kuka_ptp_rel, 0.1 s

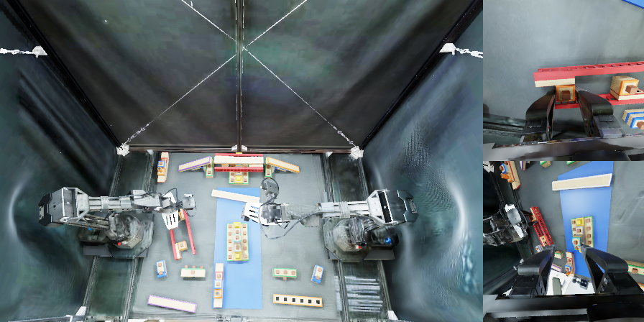R joints 1 -7 13 -14 55 107, 22 -39 240, 19 48 -86, -10 -86 -50, 45. L joints 21 -18 61 0 37 3, 76 270 37, 4 -16 -99, -96 -29 1, 31. Camera -248 -11 1233, 45 0 -89, 1 -100 1

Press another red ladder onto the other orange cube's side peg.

R: GRIP(45.4)
L: PTP_REL {A1 -0.03, A2 -0.13, A3 0.05, A4 0.01, A5 0.08, A6 -0.04}
L: GRIP(0.0)
